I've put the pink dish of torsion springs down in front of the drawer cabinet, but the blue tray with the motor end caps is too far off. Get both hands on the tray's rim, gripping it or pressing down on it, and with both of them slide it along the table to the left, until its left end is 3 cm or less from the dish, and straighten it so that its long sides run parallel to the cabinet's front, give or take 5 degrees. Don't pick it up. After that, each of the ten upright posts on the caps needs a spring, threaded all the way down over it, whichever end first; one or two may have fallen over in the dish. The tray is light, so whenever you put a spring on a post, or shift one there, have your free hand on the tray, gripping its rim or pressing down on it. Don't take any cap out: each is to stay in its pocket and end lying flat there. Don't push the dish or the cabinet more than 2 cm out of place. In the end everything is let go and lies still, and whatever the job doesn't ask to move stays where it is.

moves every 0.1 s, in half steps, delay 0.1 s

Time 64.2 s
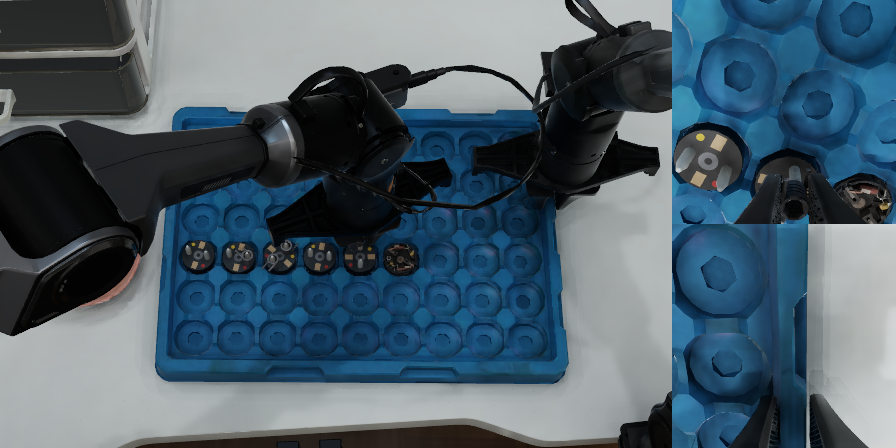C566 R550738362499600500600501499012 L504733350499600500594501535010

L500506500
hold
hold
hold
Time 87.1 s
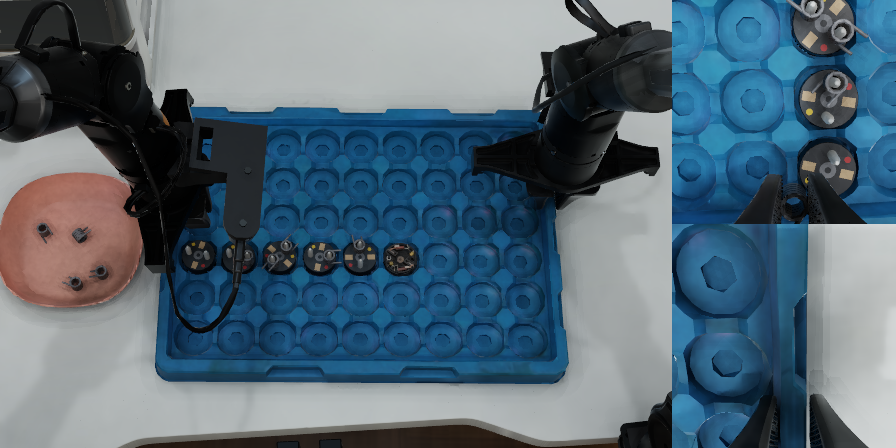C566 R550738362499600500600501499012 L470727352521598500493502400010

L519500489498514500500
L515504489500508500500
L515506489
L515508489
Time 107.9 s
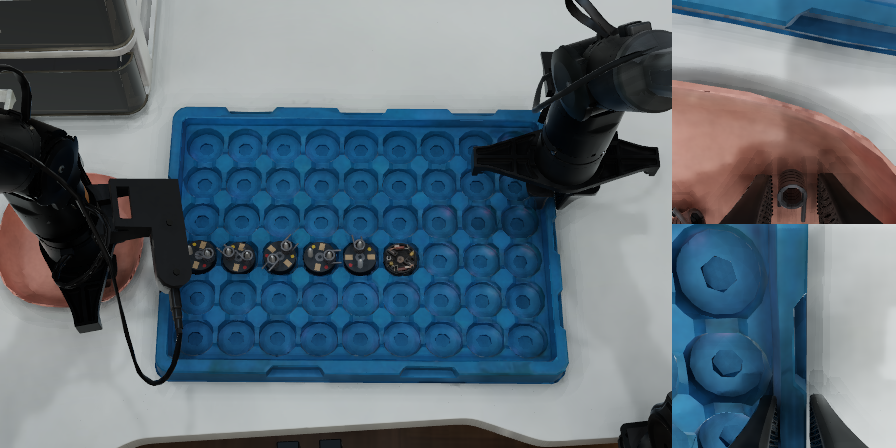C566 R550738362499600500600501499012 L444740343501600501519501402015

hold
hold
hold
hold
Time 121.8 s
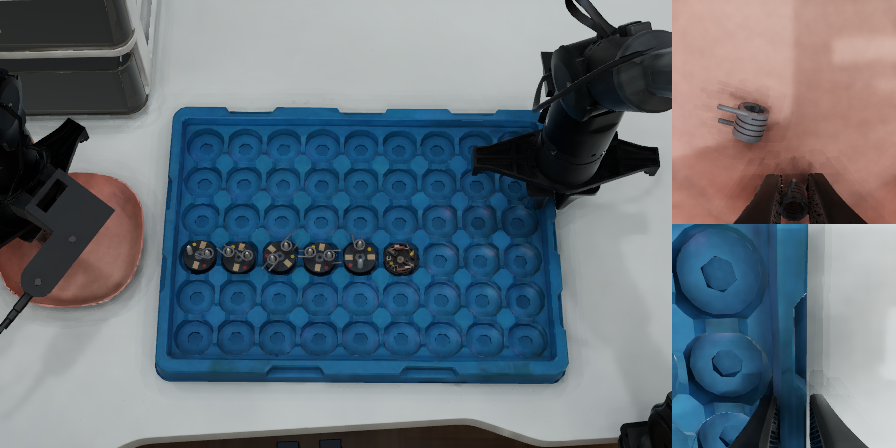C566 R550738362499600500600501499012 L430740354500600500446500416010

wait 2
L500486502
L500470502
L516452499500502500500
L532436498500506498500
L554436498500512498500
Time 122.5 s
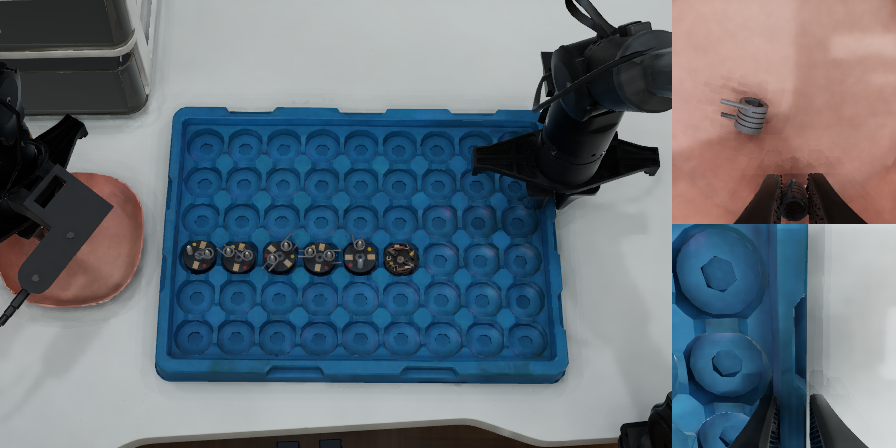C566 R550738362499600500600501499012 L431737354500600500445500416010

L567440495500514498500
L579454491500516498500
L585466490500516498500
L589476490500516498500
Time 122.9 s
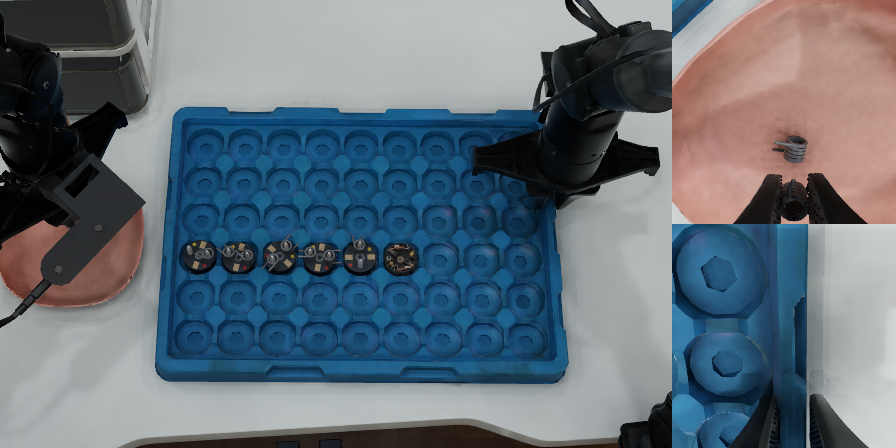C566 R550738362499600500600501499012 L441729353500600500437500423010

L589484490500516498500
L589490490500516498500
L589494488498518498500
L589494488498518498500
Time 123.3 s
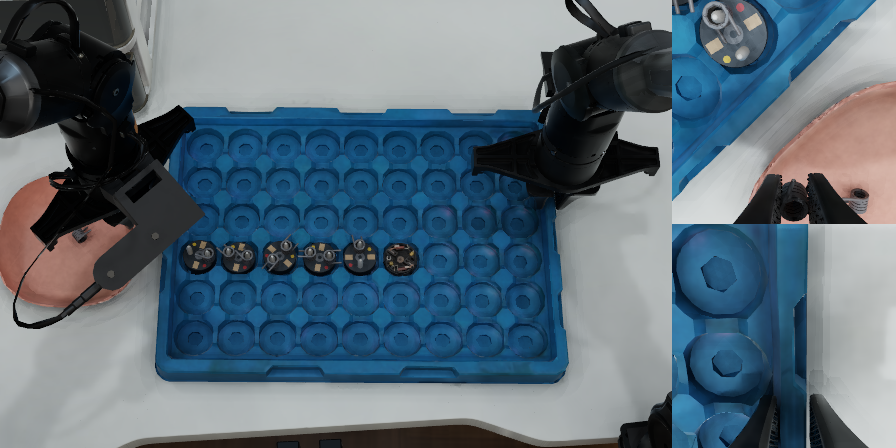C566 R550738362499600500600501499012 L455727352500600502428501431010

L589494486498518500500
L589494486498516500500
L587494486496516500500
L587492486496516500500
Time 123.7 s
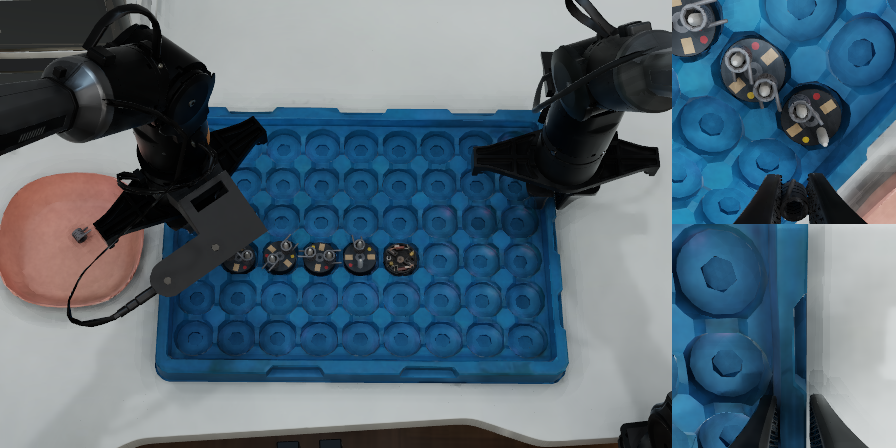C566 R550738362499600500600501499012 L469728351500600502420501440010

L587492484498518500500
L587492484498518500500
L587492484498518500500
L587492486498518500500
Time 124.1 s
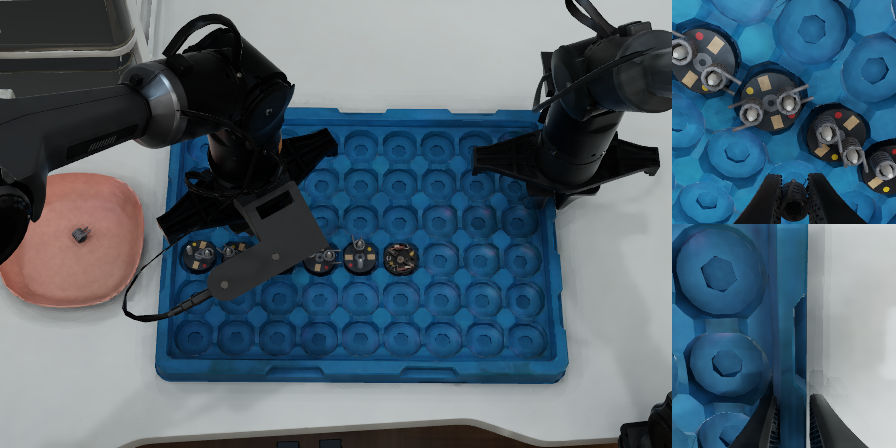C566 R550738362499600500600501499012 L483728350501600502413501450010

L583492484496518500500
L559492486496512500500
L549492485496510500500
L543492487498510500500
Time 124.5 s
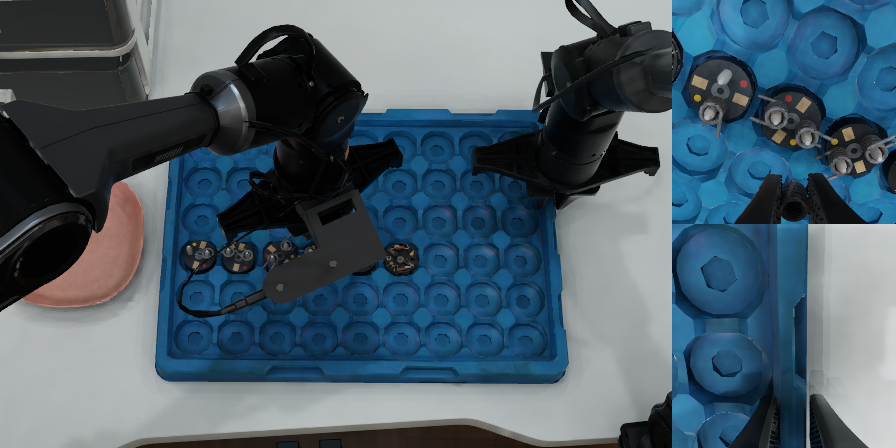C566 R550738362499600500600501499012 L495728349500600501410501457010

L545492487498512500500
L541490487498510500500
L527492490498508500500
L519494487
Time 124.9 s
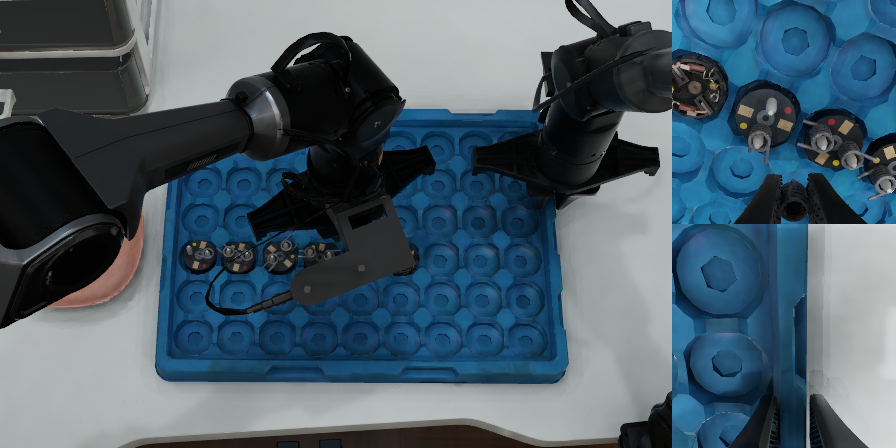C566 R550738362499600500600501499012 L501728349500600502407501462010

L515498483
L515500481
L517500481498502498500
L517500481
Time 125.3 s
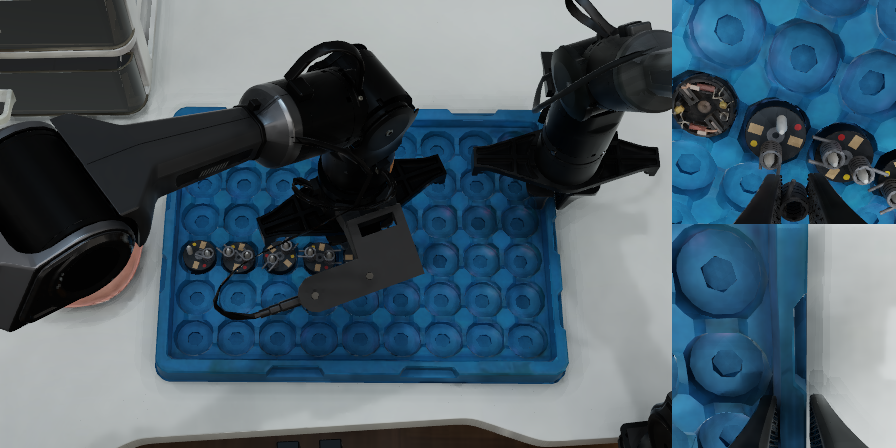C566 R550738362499600500600501499012 L503729347500600501407500464010

L519500483498502498500
L517498487
L513496491
L511492493
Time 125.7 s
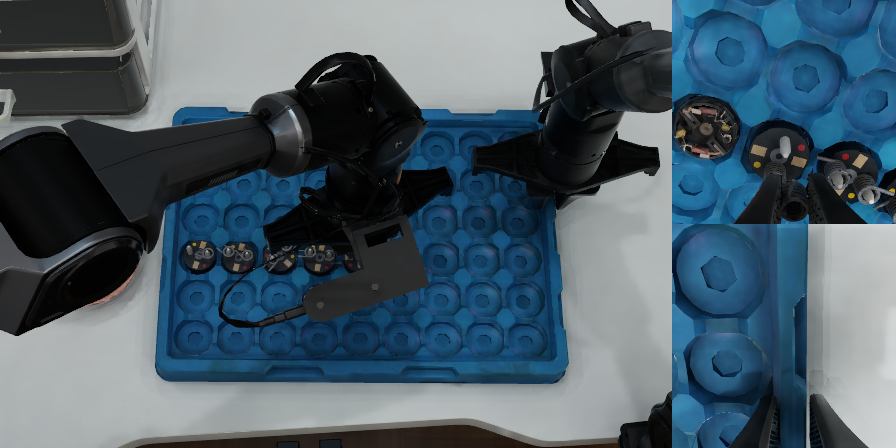C566 R550738362499600500600501499012 L504730346499600501406499466010

L510492495
L510492495
L510490495
L508492495
L506494496
L502494498
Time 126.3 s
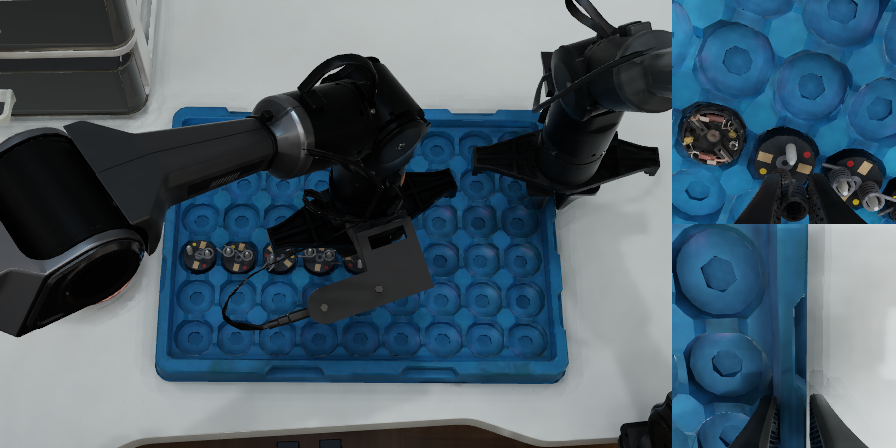C566 R550738362499600500600501499012 L505730345500600500406500466010

L502494500
L500496502
L500496502
L500496502
L500496502
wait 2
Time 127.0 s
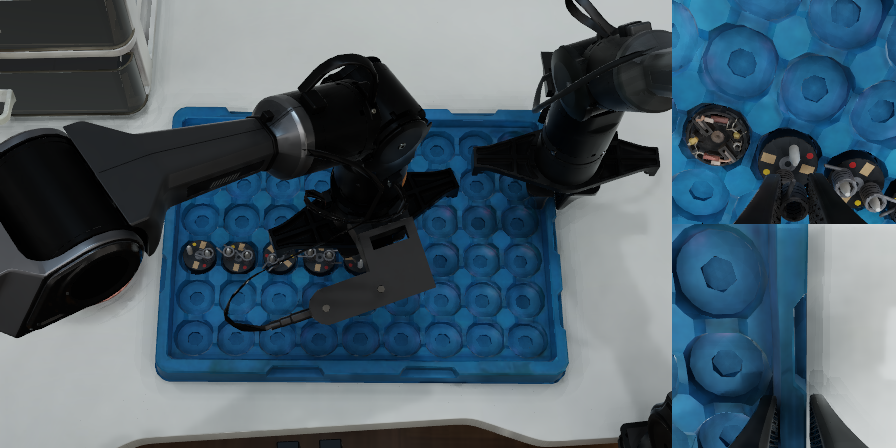C566 R550738362499600500600501499012 L506729345501600500406501465010

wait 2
L498506498
L498510494
L499516492
L499520492
L501524492
L500522494
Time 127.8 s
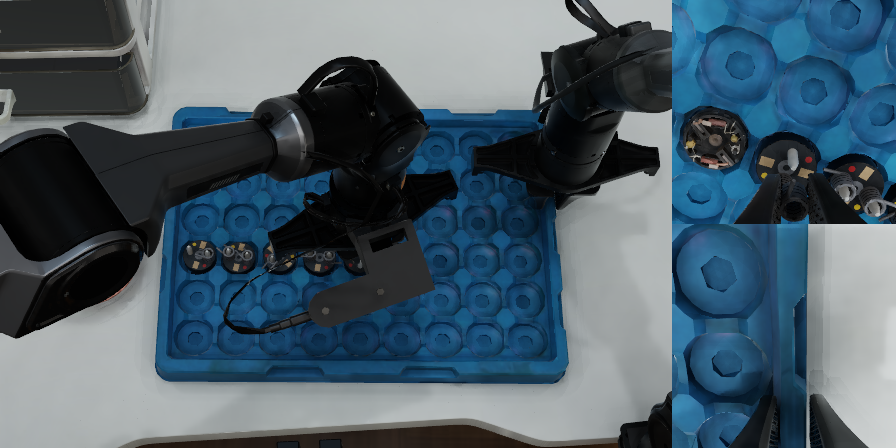C566 R550738362499600500600501499012 L506730344501600500406501465010

L498518494
L498518494
L496516494
L496516494
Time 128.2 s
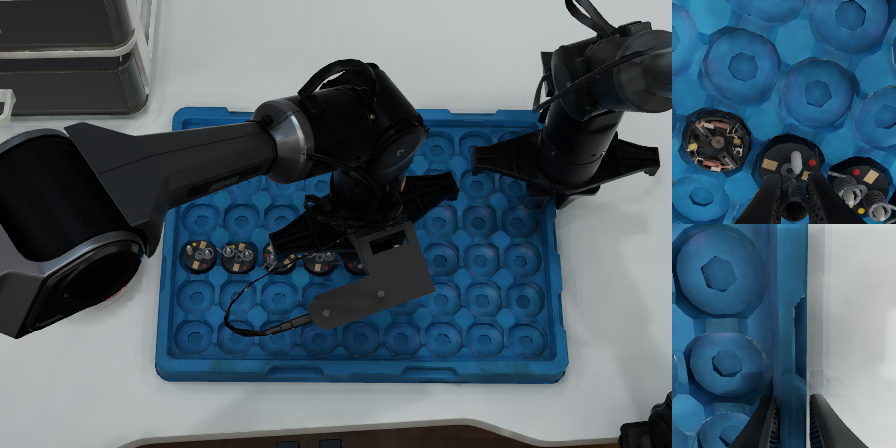C566 R550738362499600500600501499012 L506730344501600501406502465010

L498516494
L498514494
L498510496
L498508498
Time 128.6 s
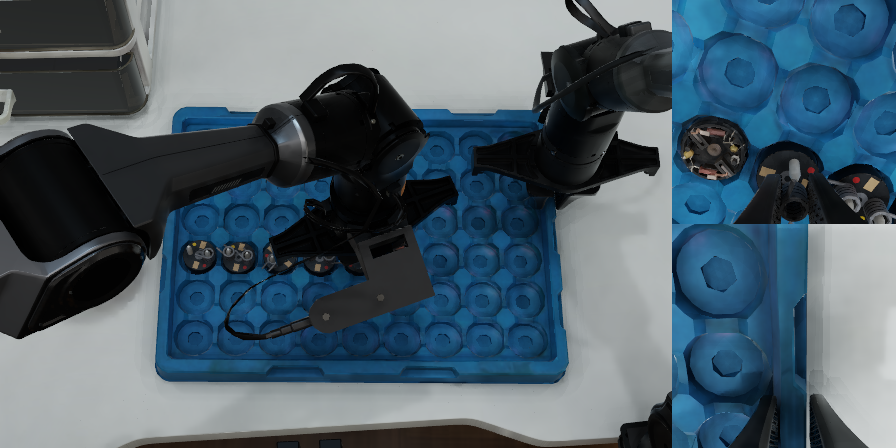C566 R550738362499600500600501499012 L506732344501600501406501465010

hold
hold
hold
hold
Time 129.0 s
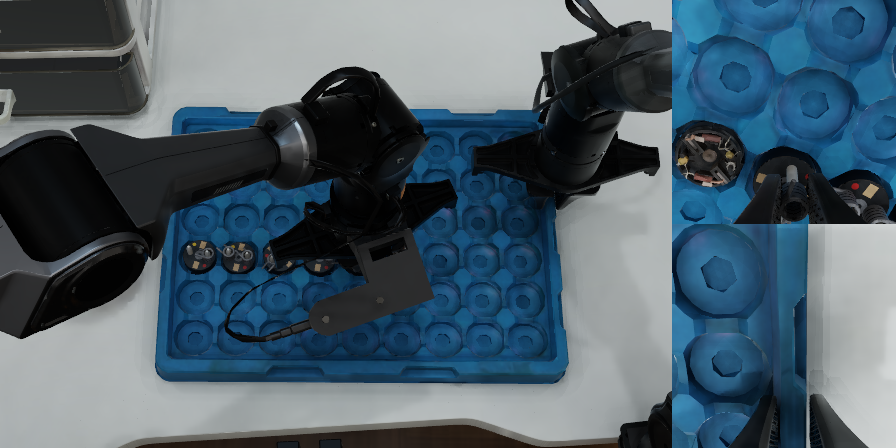C566 R550738362499600500600501499012 L506732344501600500406501465010

L500502500
L500504500
L500508500
L500508500
L500508500
L500508500
L500504500
